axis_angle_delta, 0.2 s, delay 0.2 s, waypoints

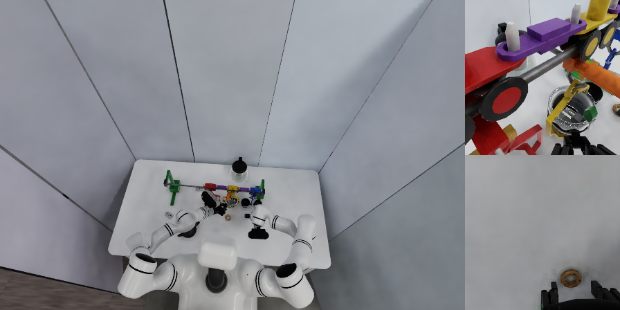R 382 -157 36, 34 1 -94, -3 100 0, 50. L 412 8 82, 49 -50 -71, -71 -71 0, 12. Camera -103 -35 1409, 54 1 -84, 6 -100 3

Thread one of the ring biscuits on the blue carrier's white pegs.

right position: 0.4 0.1 -1.2; rotation: 0.08 -0.07 0.99 0.8; gripper: 5.0
left position: 0.3 0.2 -0.3; rotation: -0.17 -0.45 -0.88 0.7; gripper: 0.0
